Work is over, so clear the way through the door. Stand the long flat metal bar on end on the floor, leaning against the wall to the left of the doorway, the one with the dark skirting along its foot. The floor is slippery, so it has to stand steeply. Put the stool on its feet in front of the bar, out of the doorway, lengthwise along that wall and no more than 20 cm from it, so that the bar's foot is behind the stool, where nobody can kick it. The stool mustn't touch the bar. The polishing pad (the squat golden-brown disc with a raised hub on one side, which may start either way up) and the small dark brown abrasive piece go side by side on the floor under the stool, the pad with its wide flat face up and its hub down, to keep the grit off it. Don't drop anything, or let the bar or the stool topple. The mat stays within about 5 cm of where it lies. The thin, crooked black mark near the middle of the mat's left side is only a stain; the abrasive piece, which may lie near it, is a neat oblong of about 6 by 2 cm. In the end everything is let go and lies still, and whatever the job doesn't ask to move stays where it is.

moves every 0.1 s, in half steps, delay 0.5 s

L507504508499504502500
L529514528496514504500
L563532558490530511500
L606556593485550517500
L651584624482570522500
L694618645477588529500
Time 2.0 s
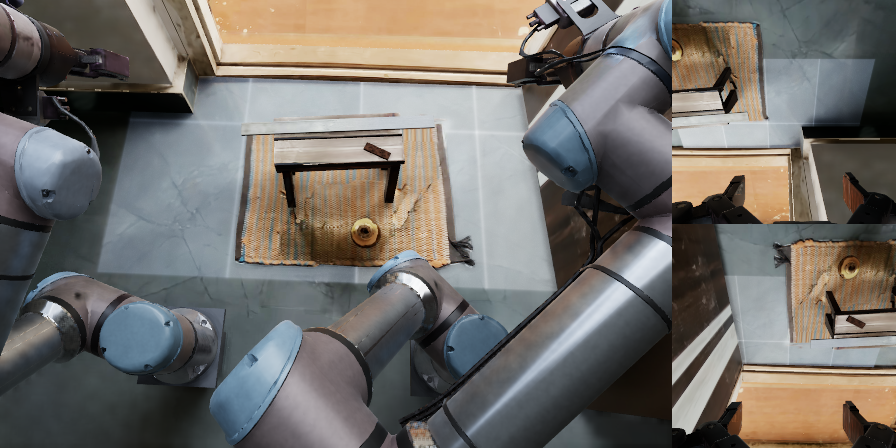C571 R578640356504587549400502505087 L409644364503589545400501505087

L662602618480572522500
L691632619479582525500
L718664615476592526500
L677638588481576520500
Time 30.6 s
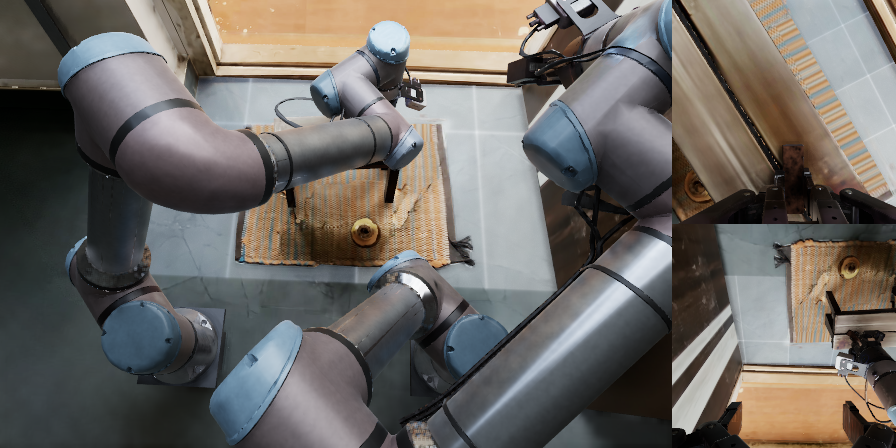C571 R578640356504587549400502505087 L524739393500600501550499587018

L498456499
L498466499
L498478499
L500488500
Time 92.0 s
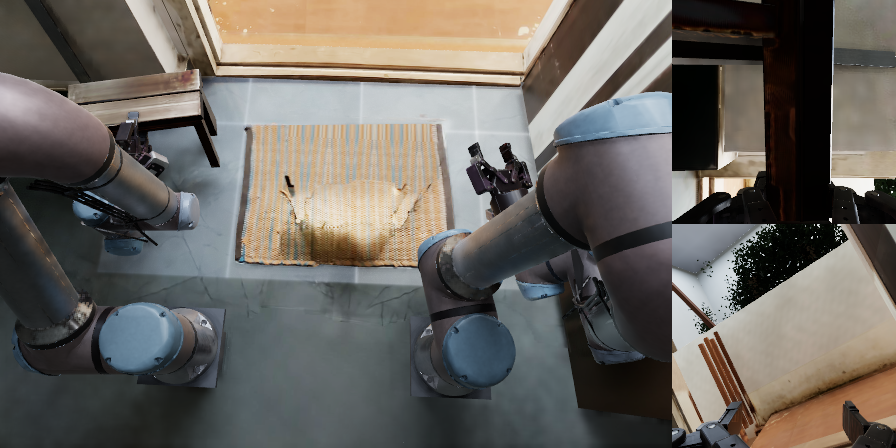C571 R578705368477494597586546524087 L384732401498501600500400501049

L499496502
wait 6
L496500504
L483504512
L463506522500504500490
L438512530500508500490
L408518533498512499490
L378518531498514499490
L352518520498516499490
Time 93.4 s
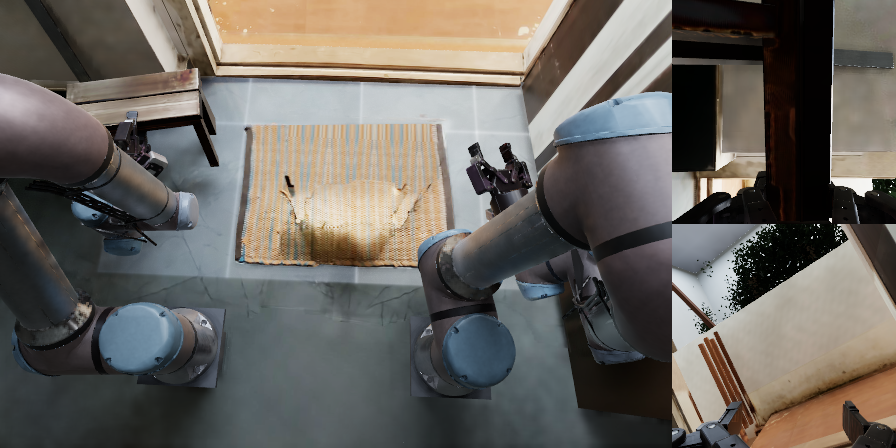C571 R578705368477494597586546524087 L383731401498500600500400500049

L329516502498518499490
L317514481498518499490
L316512460498516499490
L328510446498516499490
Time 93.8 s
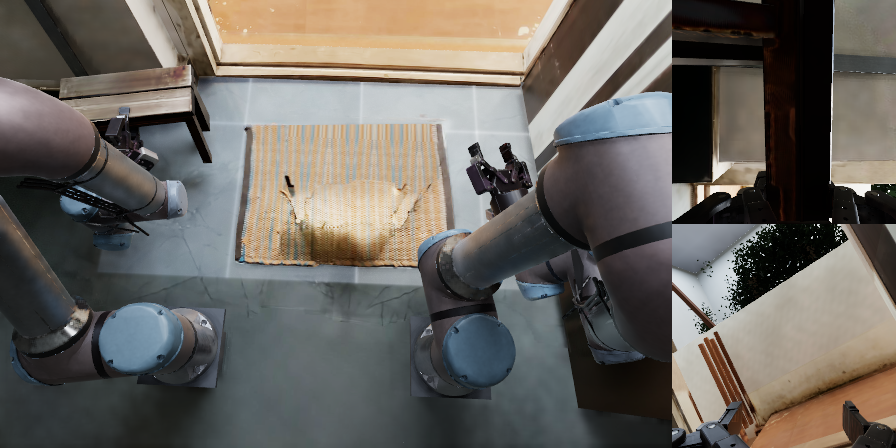C571 R578705368477494597586546524087 L377732404500500600500400500049

L351508440498512499490
L388508447498510499490
L428506460498506499490
L459506475
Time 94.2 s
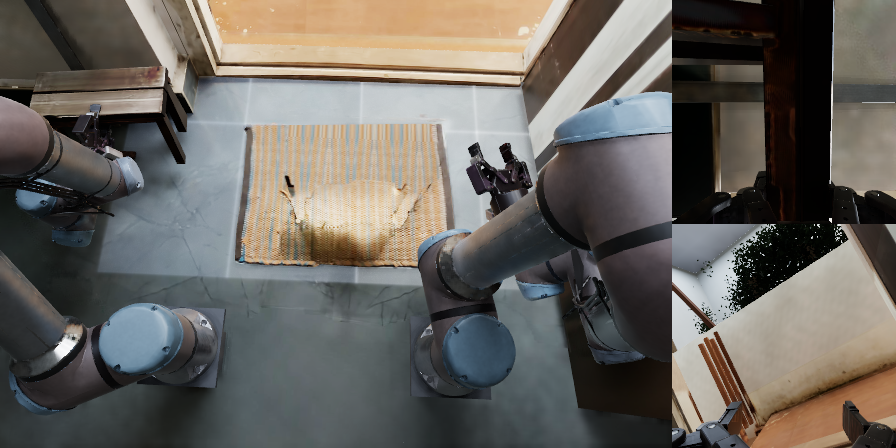C571 R578705368477494597586546524087 L358733406507500600500400500049

L480506486
L491506491
L496506496
L499508497
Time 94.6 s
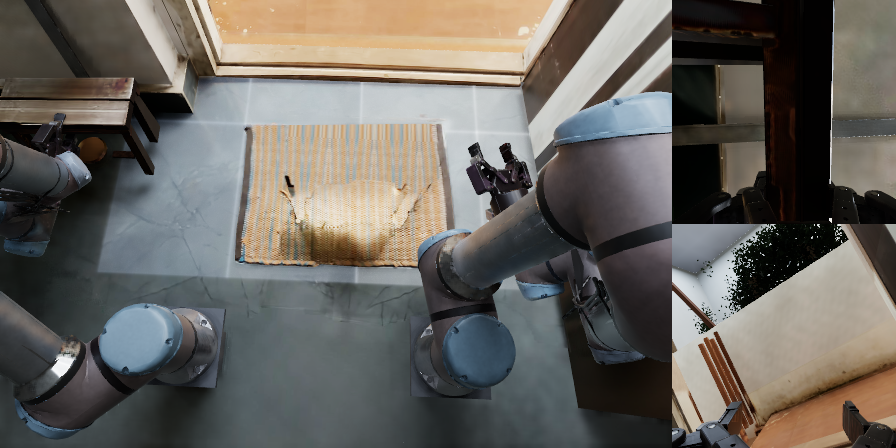C571 R578705368477494597586546524087 L339733400513500599500400500049

L501508498
L501508498
L501506498
L501506498
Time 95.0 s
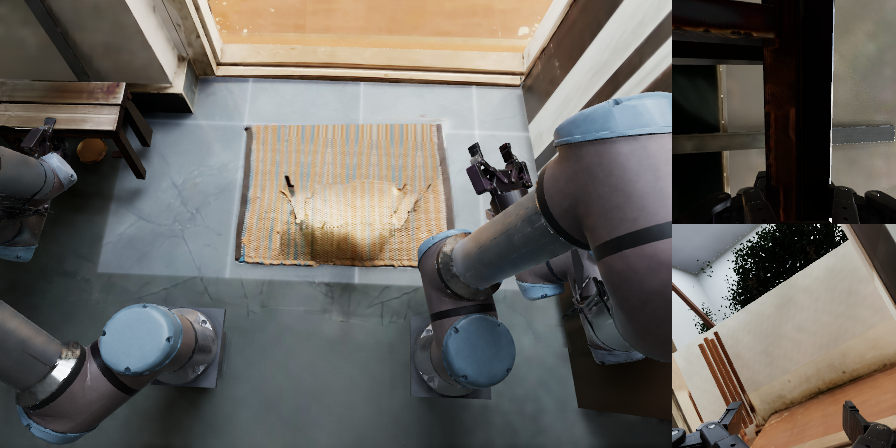C571 R578705368477494597586546524087 L335733398514500599501400500049

L501506498
L501504498
L501504498
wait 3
L502528505
L501574516
L501598521
L502584519
L502560514
L503534508
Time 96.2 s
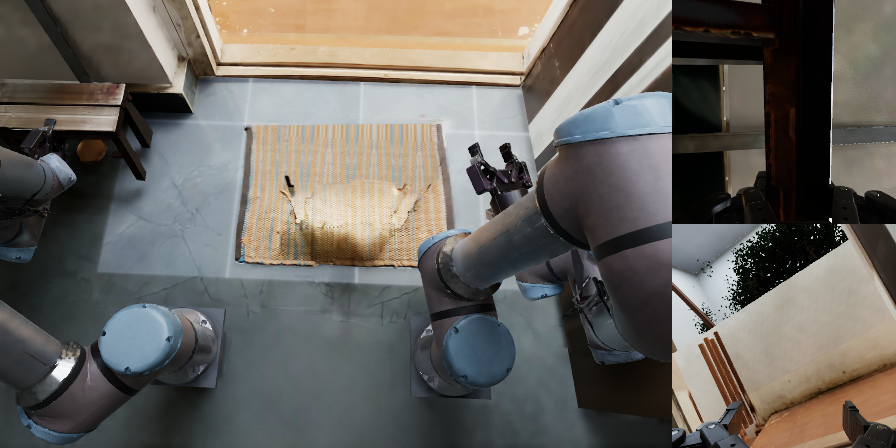C571 R578705368477494597586546524087 L335734398514500599500400500049

L502516505
L501508503
hold
hold
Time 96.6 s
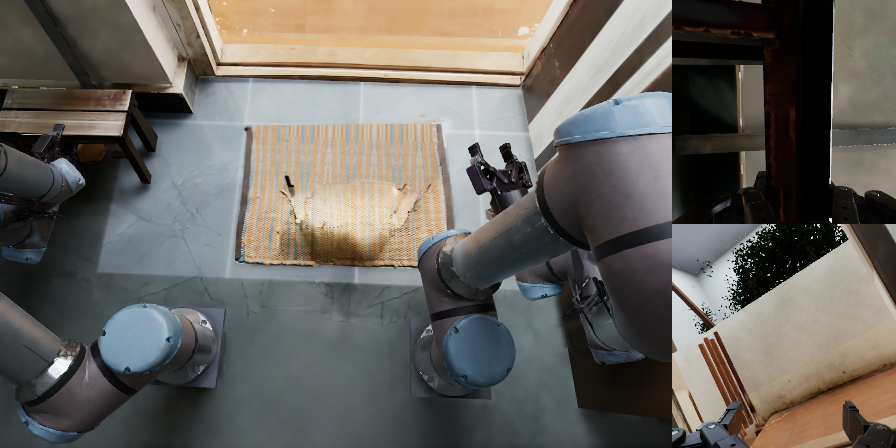C571 R578705368477494597586546524087 L335743399514501599500400501049

hold
L502500501500500500539
L502500501500500500539
L502500501500500500539
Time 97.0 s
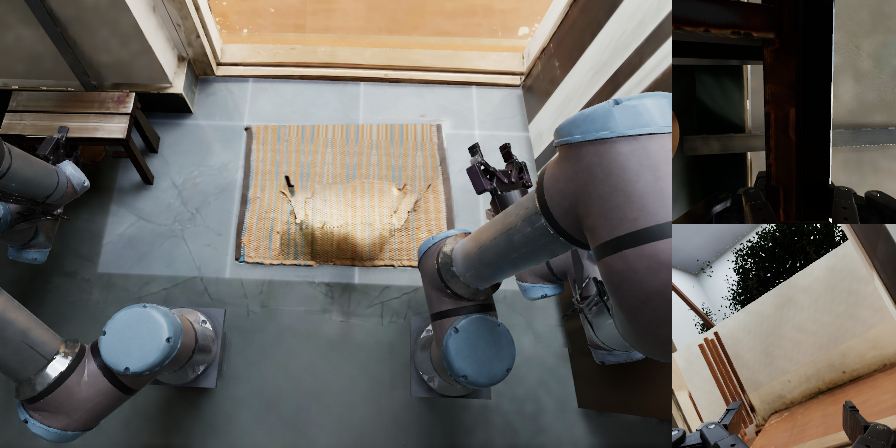C571 R578705368477494597586546524087 L336746400514501599500400501049

L500500500500500500539
L500500500500500500539
L500500500500500500524
L500500500500500500508
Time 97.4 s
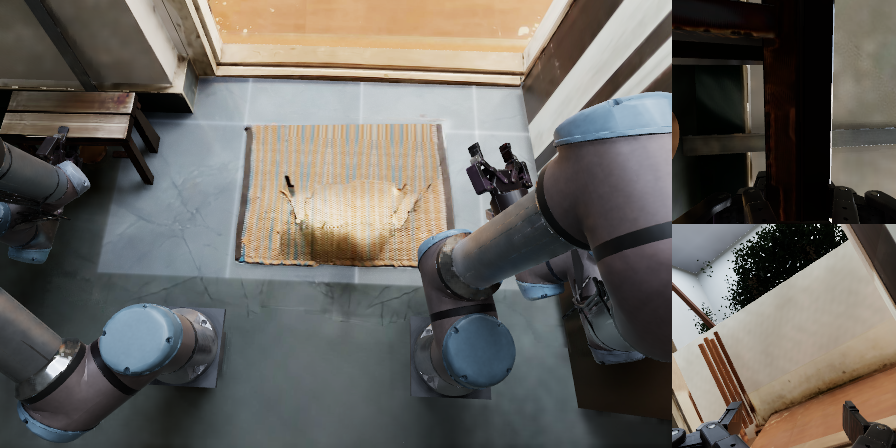C571 R578705368477494597586546524087 L335746400514500599500400500049

hold
hold
L503504481500492500500
L505506436500472500500
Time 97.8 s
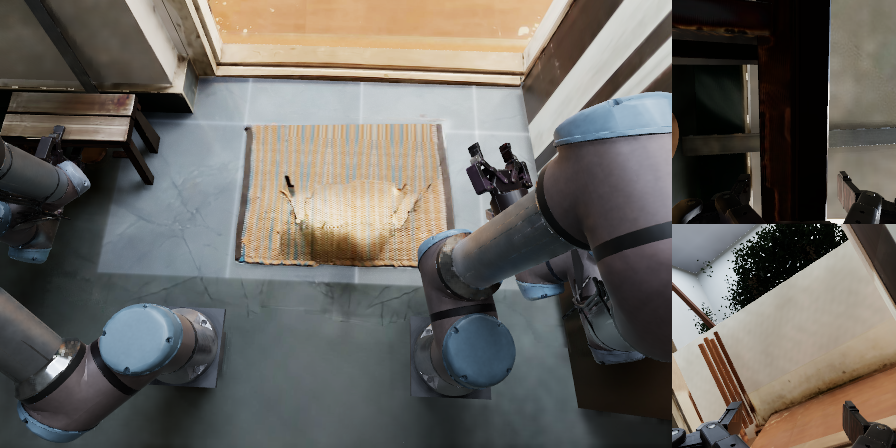C571 R578705368477494597586546524087 L336746400514500599500400500083

L509504384500454500500
L508496368500448500500
L505494391500458500500
L502492423500472500500
L502494456500484500500
L500496478500492500500
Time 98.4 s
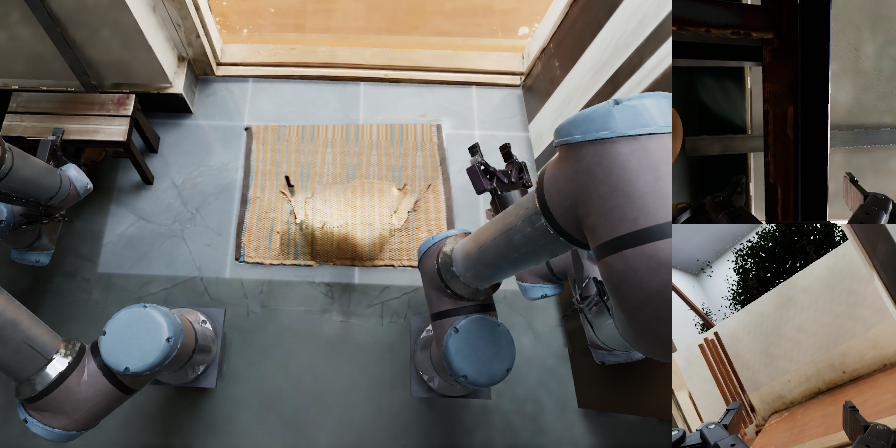C571 R578705368477494597586546524087 L336747398510500600500400500087

L501496489
L500496496
L501496498
hold
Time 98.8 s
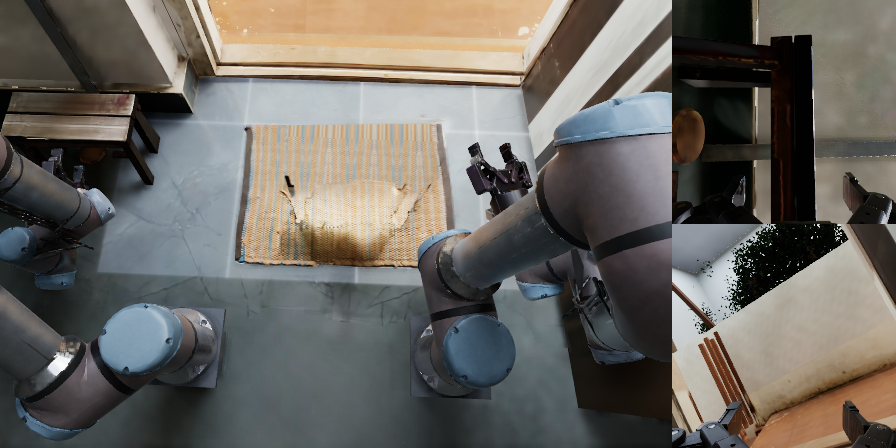C571 R578705368477494597586546524087 L336747385492500600500400500087

hold
hold
hold
hold
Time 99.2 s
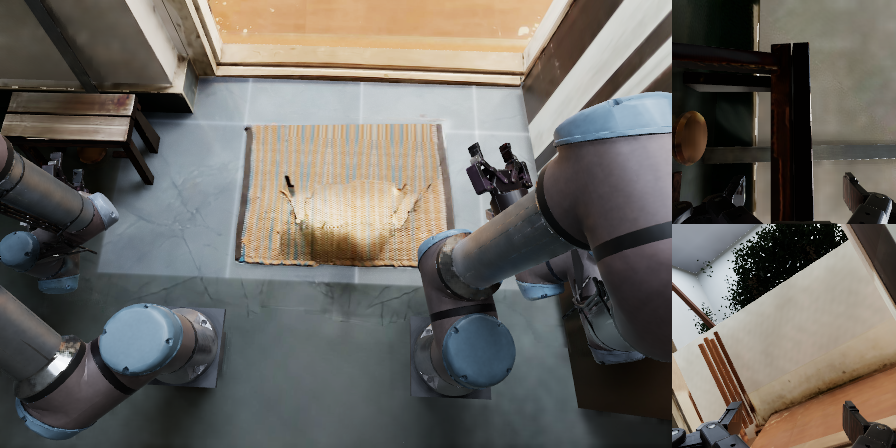C571 R578705368477494597586546524087 L336747383490501599500400501087

hold
hold
hold
hold
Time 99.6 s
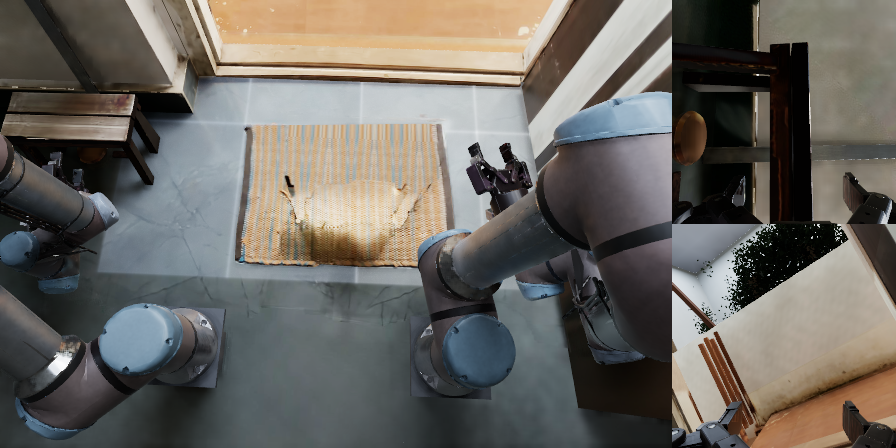C571 R578705368477494597586546524087 L336746383489500599500400500087

hold
hold
hold
hold
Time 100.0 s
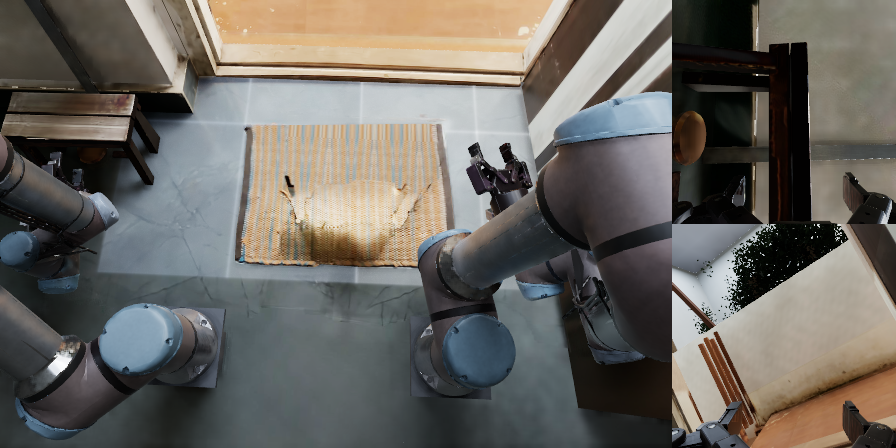C571 R578705368477494597586546524087 L337746383489500599500400500087

done
